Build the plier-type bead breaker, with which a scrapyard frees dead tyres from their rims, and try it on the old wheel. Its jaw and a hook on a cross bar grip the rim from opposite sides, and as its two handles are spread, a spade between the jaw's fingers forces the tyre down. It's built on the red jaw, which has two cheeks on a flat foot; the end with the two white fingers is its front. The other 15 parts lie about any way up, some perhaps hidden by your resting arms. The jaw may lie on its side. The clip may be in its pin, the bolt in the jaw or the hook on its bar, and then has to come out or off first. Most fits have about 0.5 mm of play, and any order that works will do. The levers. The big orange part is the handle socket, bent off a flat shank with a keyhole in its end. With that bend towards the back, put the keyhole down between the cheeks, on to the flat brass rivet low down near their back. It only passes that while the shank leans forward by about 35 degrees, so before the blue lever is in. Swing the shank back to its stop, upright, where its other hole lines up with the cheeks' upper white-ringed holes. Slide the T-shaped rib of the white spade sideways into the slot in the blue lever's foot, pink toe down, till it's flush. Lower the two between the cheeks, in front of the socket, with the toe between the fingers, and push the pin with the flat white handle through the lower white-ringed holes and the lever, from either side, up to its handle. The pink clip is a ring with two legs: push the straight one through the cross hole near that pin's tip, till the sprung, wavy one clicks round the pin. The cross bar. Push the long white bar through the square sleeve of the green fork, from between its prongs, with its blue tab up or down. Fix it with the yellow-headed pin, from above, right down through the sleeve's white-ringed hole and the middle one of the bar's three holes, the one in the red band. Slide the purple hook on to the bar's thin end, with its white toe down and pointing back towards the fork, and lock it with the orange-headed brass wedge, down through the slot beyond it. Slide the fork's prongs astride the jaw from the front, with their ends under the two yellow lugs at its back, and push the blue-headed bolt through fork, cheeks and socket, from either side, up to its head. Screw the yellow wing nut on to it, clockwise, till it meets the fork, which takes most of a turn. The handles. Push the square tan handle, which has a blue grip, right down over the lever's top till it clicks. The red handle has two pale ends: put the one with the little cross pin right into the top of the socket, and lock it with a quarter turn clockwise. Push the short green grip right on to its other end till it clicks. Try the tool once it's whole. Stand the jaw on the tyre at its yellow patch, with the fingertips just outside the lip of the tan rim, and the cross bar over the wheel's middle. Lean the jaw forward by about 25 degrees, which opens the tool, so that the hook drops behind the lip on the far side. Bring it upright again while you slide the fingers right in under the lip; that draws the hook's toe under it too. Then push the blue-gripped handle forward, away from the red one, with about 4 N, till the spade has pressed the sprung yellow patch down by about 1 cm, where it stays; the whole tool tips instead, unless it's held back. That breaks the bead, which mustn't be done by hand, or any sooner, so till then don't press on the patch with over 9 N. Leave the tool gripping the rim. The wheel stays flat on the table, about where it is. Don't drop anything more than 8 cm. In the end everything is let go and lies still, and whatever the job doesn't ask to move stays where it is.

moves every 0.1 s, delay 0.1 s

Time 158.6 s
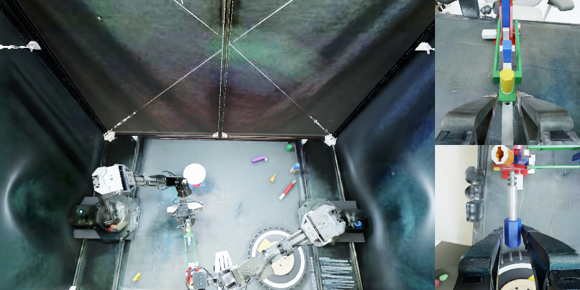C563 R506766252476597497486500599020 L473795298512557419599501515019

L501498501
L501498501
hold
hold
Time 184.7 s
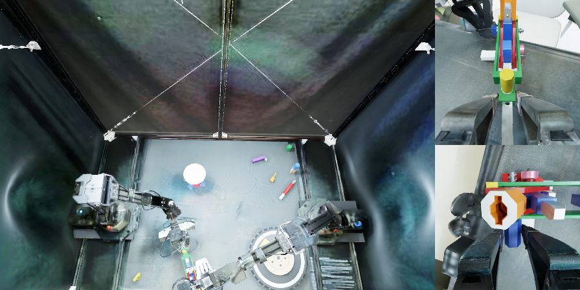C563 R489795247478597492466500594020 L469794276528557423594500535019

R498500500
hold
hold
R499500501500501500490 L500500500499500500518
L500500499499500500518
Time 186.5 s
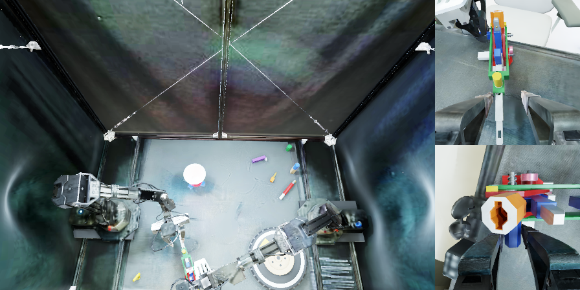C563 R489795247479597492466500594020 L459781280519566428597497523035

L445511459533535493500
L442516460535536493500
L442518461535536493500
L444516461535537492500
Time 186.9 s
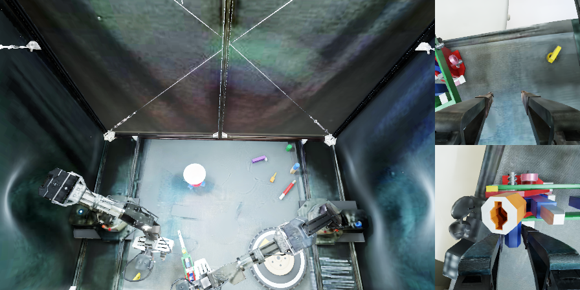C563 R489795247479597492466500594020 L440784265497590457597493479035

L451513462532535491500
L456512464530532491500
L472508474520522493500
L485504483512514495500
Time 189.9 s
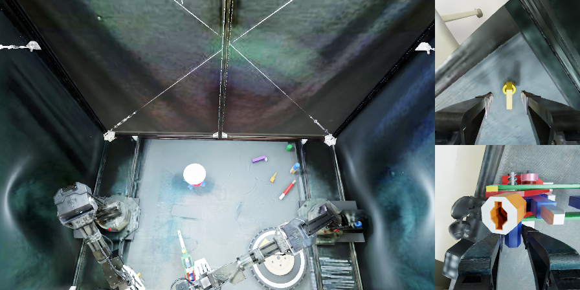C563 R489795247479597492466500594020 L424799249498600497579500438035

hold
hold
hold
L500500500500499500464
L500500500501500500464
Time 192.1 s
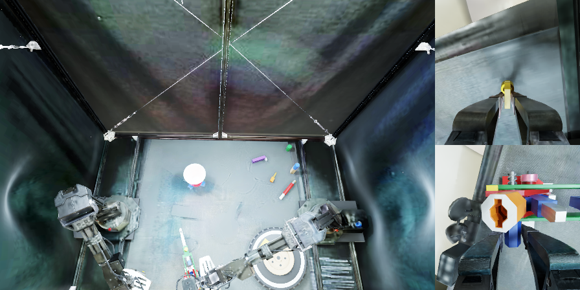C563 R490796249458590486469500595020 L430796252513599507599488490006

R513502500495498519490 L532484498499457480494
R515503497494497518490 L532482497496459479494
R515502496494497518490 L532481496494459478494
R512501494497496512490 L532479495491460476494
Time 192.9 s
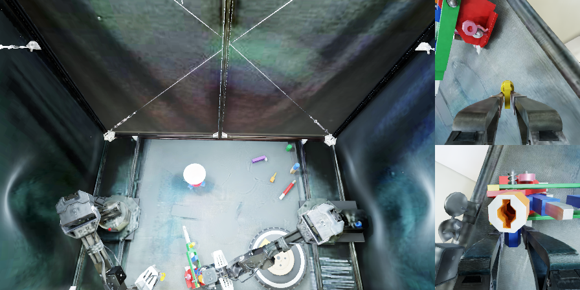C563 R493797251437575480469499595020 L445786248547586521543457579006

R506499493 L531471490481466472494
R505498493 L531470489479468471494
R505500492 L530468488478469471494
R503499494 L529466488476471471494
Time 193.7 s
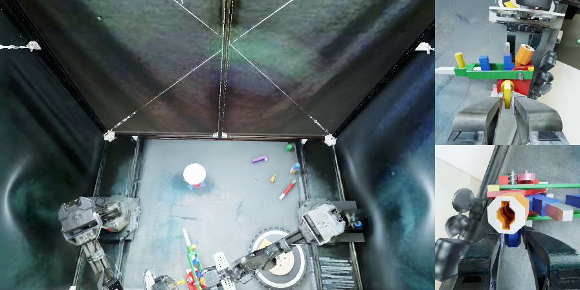C563 R495797249438576479467500594020 L464772238576558529453518586006

L520474488474482474494
L514503490483489481494
L508528492491495488494
L503542496497500494494
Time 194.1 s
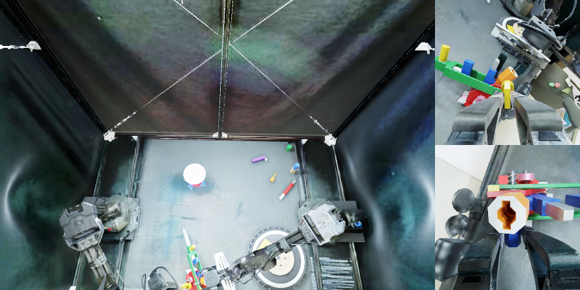C563 R495797249438576479467500594020 L471773233583547531446550567006

L500546499500502498494
L499529499501502499494
L499511499
hold
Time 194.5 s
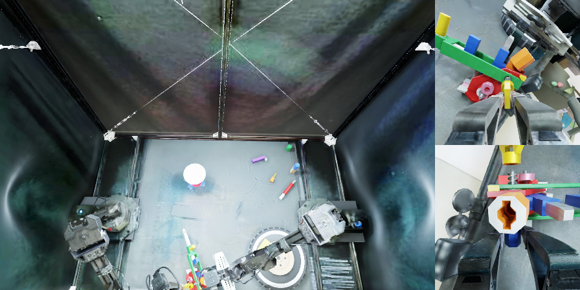C563 R495797249438576479467500594020 L471785233583546531446552567006

L499496499
L499497500
L499496500
L499497500
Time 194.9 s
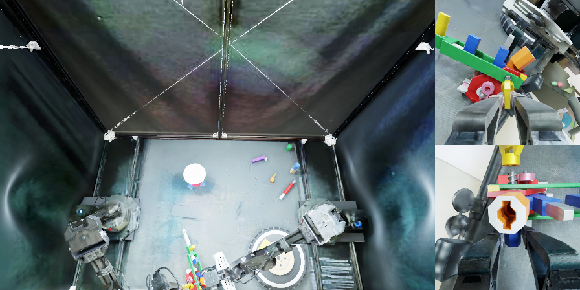C563 R495797249438576479467500594020 L471786233584546531447551568006

L500496500
L500496500
L500498500
L500498499
L500498500
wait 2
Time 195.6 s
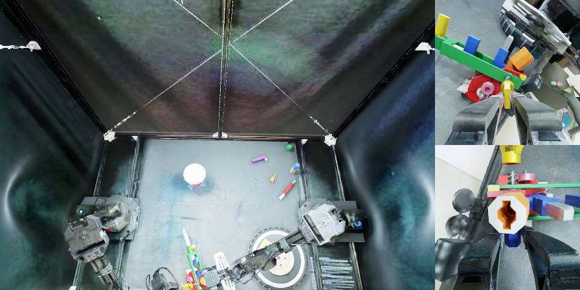C563 R495797249438576479467500594020 L470785233584545530448552568006

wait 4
L503501502496498498494
L506502503491495496495
L505502502493496497495
L504502503498498499494
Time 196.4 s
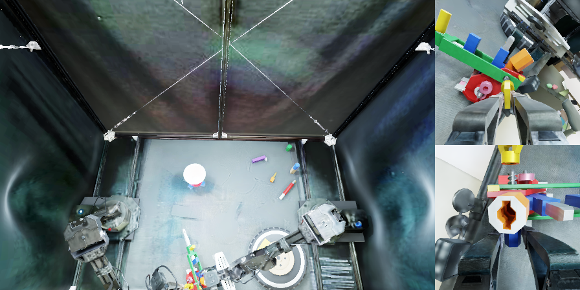C563 R495797249438576479467500594020 L471785233585544530448558562006

L503502503
L502503503
L503503503
L502502503
L502502503
L502502502
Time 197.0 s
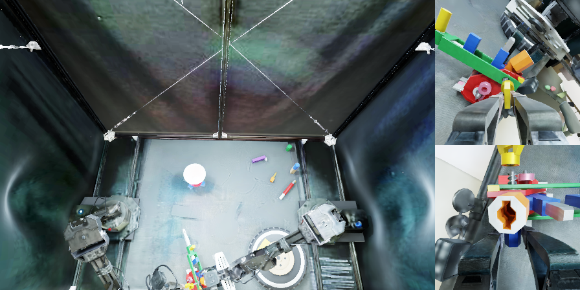C563 R495797249438576479467500594020 L472784233584544530447559561006

L501502501
L500503501
hold
hold
hold
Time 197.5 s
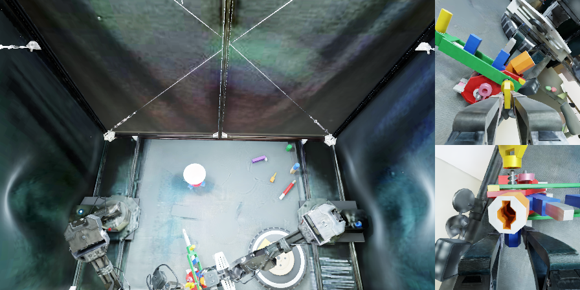C563 R495797249438576479467500594020 L472785233584544530447558562006

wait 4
L501500500
L502500500
L502501501
L503501500
L503501501
L503501501
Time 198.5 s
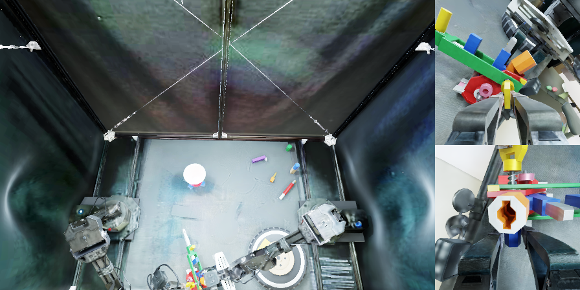C563 R495797249438576479467500594020 L472786234584544531447558562006

L503500501
L503501500
L502501500
hold
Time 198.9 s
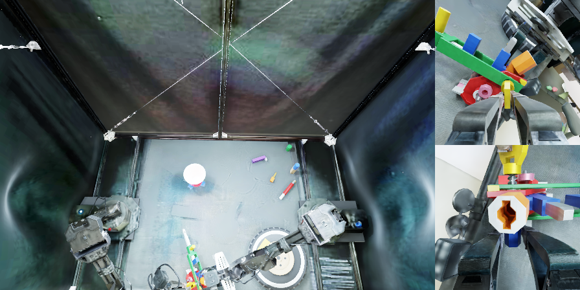C563 R495797249438576479467500594020 L473786234584544530447558562006

L502500500
L503500501
L503500501
L502499500
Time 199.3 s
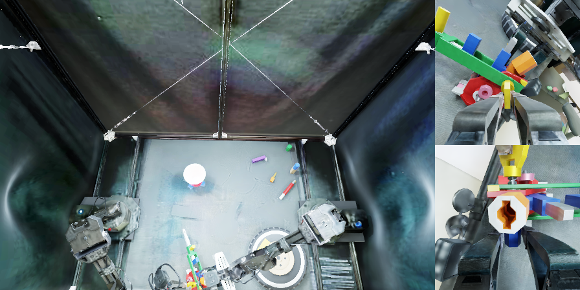C563 R495797249438576479467500594020 L473786234584545530447558562006

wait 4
L501500500514507504495
L500500501529515510495
L500500501537520513495
L500500500538520514495
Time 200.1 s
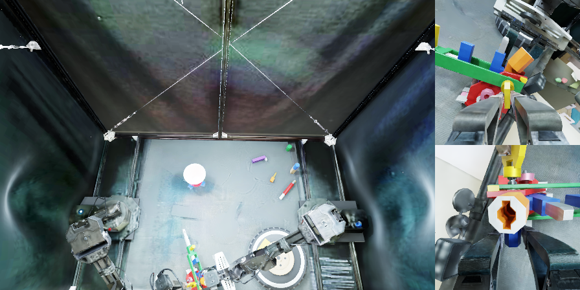C563 R495797249438576479467500594020 L473787236585544529457525587006

L501500500538520514495
L501500501538520514495
L501499500537520514495
L501500500538521514495
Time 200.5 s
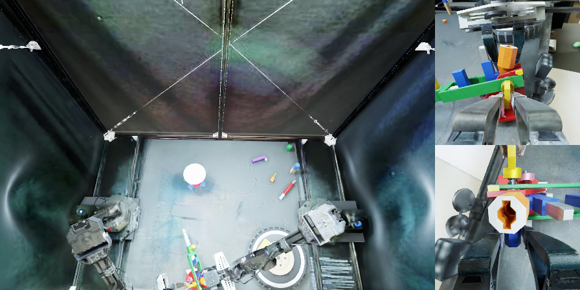C563 R495797249438576479467500594020 L472787238585544528479479595006

L501499500537520513495
L501499499537520513495
L501499499537521514495
L501499500538521514495
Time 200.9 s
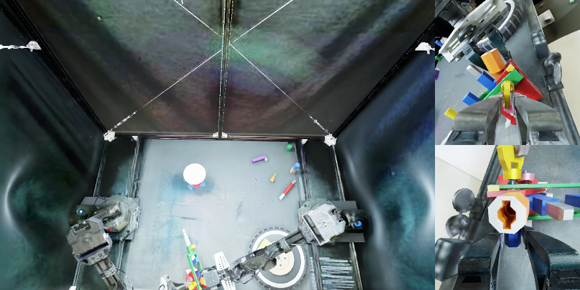C563 R495797249438576479467500594020 L472785241585545527515429569006

L501499499537521513495
L501499499536520513495
L501499499537520513495
L501500499538520514495
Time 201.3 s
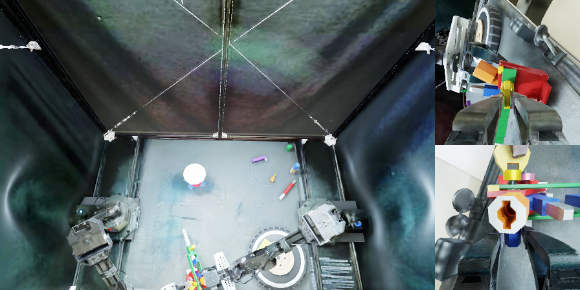C563 R495797249438576479467500594020 L474783242585546526539412527006

L501500499537520514495
L501499499536520514495
L500500499536520514495
L501499499536521513495
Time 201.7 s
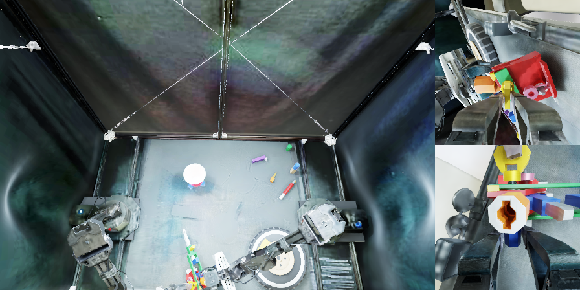C563 R495797249438576479467500594020 L475781241584547526554421470006

L500499499537521513495
L500499499537521514495
L500500500537521514495
L500500500537521514494
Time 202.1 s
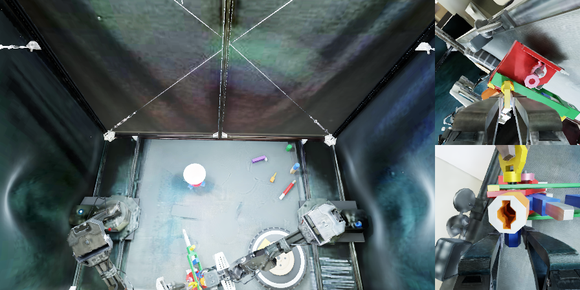C563 R495797249438576479467500594020 L477780239583548527549457424006

L500501501537520514494
L500500500537520514495
L499501501533518513495
L499500502530517511495
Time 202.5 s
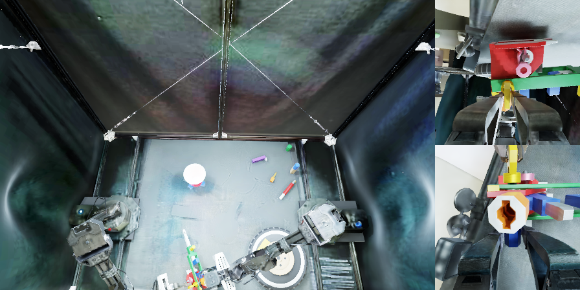C563 R495797249438576479467499594020 L478780236583548529527511404006

L499500502525514510495
L499500501522512509495
L498499501520511508495
L499500502520511508495
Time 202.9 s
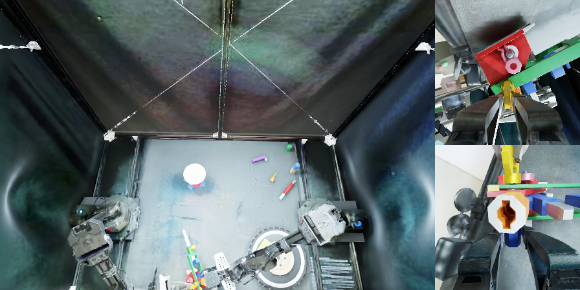C563 R495797249438576479467499594020 L479780235583548530511538408006

L499500502520511508495
L499499502520511508495
L499500502520511509495
L499499502520511509495
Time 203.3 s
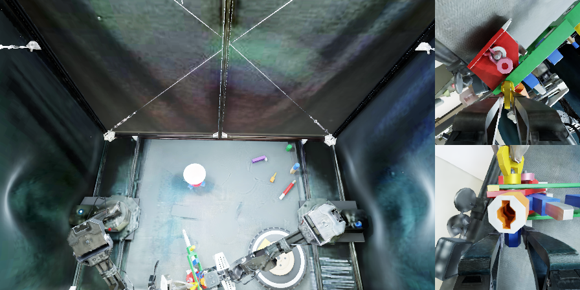C563 R495797249438576479467499594020 L479781234583547531494562422006

L499500502520511508495
L498500503520511508495
L499499502520511508495
L499499503520511509495
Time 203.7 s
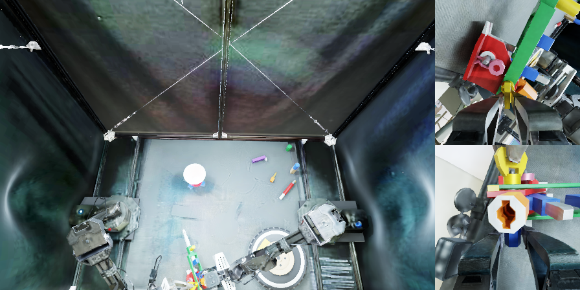C563 R495797249438576479466499594020 L478782233583547531478578442006

L500500500500500500495
L500500500500500500494
hold
L500500501503502501494
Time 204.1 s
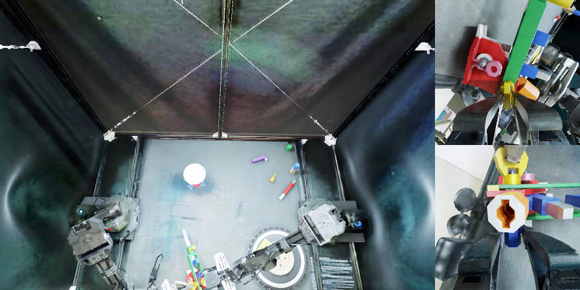C563 R495797249438576479466499594020 L478783233583547531475580446006

hold
hold
L500500501502501501518
L500500500502501501518
L500499500501501501513
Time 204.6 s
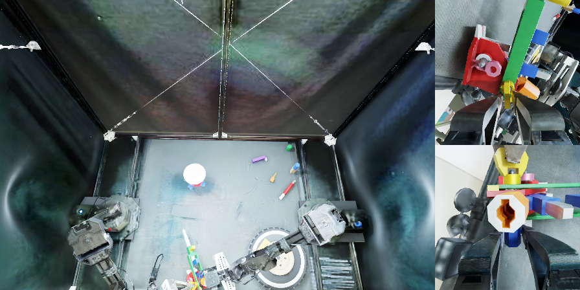C563 R495797249438575478467500594020 L479783233583547531474581447020

L498501499
L498500499
hold
L498499499
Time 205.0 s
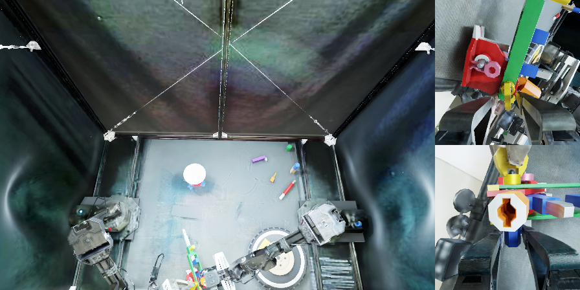C563 R495797249438575479467500594020 L478783233582547531473581448022

L499499499
L498499499
L499498499
hold
L490493496
L481488493
L476485495496496499500
L478484501491493499500
L487484517480484499500
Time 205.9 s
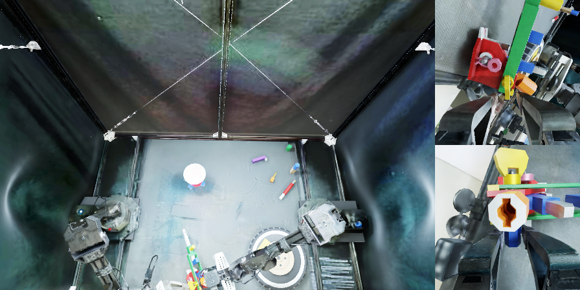C563 R495797249438575479467500594020 L471778233581549532476577441022

L493485529472476500500
L496487537467471500500
L498488540465468499500
L496490538464467498500
